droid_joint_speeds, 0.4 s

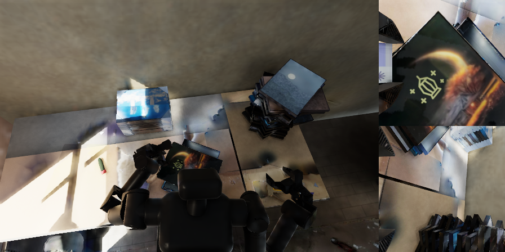R joints 34 -8 -60 -137 -4 41 75, 264 -450 306, 75 30 -59, 36 -93 -2, 103. L joints -6 34 -24 -125 -42 61 -85, 367 172 171, 13 -35 -93, -94 -35 0, 63. Camera -101 36 1538, 46 -1 -89, 1 -100 1

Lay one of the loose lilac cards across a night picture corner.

[0.00, 0.00, 0.00, 0.00, 0.00, 0.00, 0.00, 0.00, -0.24, -0.06, -0.18, 0.17, 0.05, 0.09, 0.06, 0.44]
